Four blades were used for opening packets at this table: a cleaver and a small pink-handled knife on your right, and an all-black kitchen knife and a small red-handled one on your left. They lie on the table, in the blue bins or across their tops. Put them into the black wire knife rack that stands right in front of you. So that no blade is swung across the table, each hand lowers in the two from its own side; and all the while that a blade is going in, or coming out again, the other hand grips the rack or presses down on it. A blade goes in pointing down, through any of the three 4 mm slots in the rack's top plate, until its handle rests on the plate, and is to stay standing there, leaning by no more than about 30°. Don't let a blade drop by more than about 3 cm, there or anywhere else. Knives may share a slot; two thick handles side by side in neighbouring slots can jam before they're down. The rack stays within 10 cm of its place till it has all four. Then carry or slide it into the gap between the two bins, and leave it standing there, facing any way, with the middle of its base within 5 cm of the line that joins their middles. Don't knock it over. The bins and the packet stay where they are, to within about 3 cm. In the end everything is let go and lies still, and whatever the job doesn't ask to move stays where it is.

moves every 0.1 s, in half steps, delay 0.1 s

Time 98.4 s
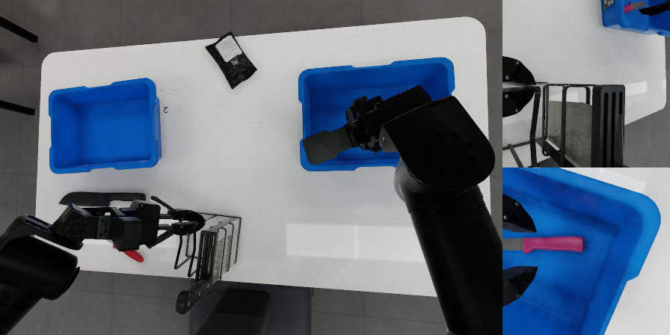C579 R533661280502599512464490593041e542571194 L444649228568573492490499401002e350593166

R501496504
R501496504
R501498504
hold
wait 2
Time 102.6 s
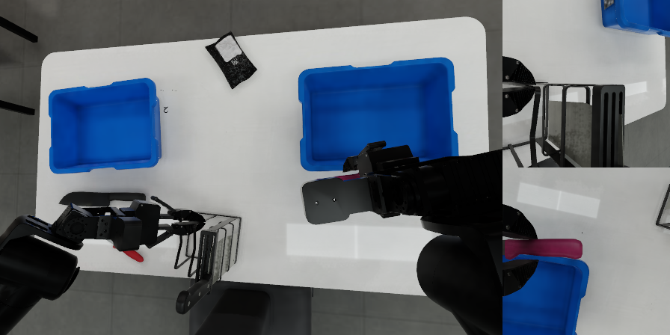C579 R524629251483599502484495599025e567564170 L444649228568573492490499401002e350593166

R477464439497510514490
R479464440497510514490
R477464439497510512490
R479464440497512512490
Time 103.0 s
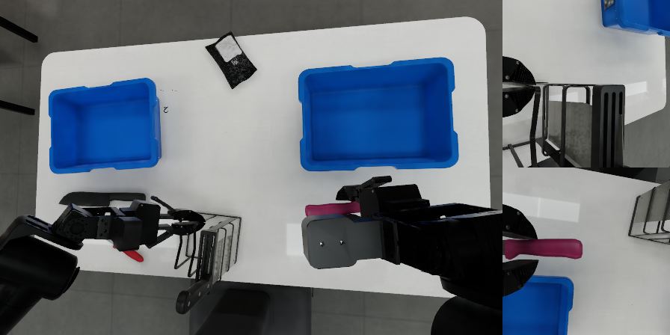C579 R519622238473596501493497600025e573558161 L444649228568573492490499401002e350593166

R478464437497512514490
R481464438497512512490
R481466442500510510490
R483470449500508510490
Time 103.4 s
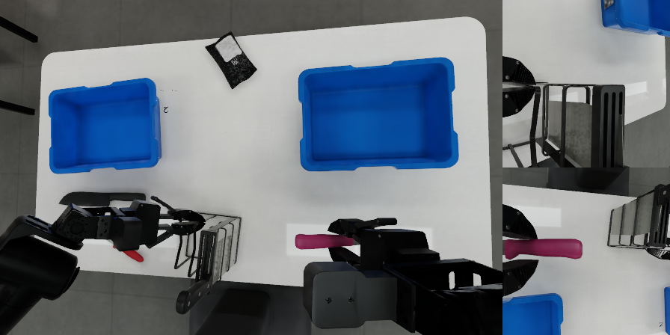C579 R514614225462593503504499600025e578544152 L444649228568573492490499401002e350593166

R488476456498506508490
R492482465499506504490
R492486472499504504490
R493490476499502504490e496436491
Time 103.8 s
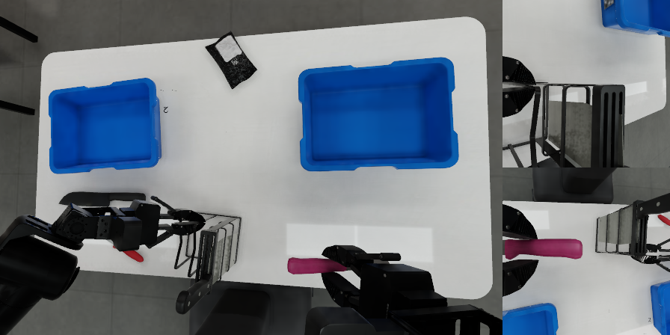C579 R511610218458591504509499600025e580530148 L444649228568573492490499401002e350593166

R496492481e496446493
R496492483500502502490
R493492484
R496494483500502502490
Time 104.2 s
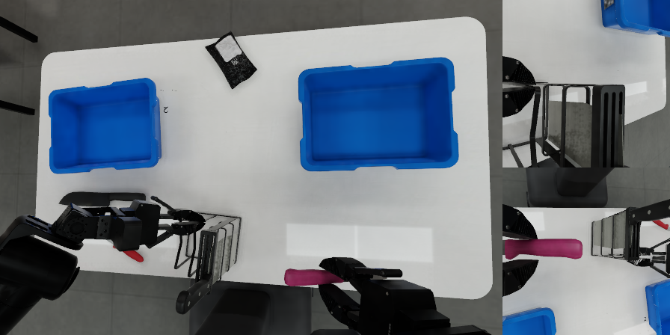C579 R510608215456590505511500599025e579520146 L444649228568573492490499401002e350593166

R495492485
R497494487500502502490
R496496493
R499500496
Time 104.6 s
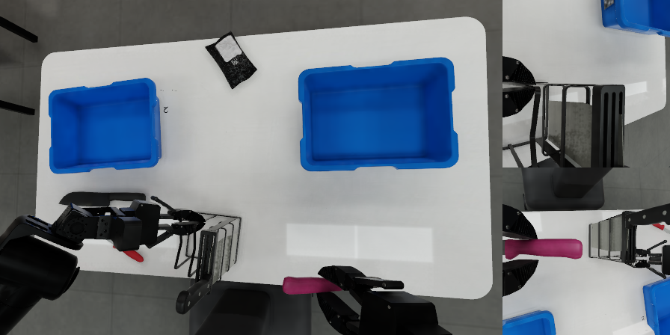C579 R510607213455589506513500599025e578515145 L444649228568573492490499401002e350593166

hold
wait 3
R487494501501500506490
R475490502501500513490
R457482509504502526490
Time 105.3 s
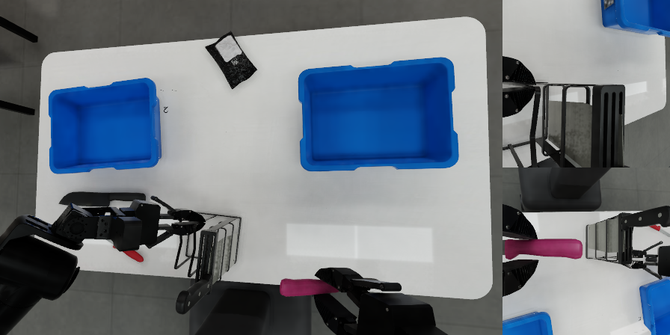C579 R508606212452588506512500599025e579516145 L444649228568573492490499401002e350593166

R441476515504504536490
R439474515504504538490
R437472516506504538490
R437472516506504538490
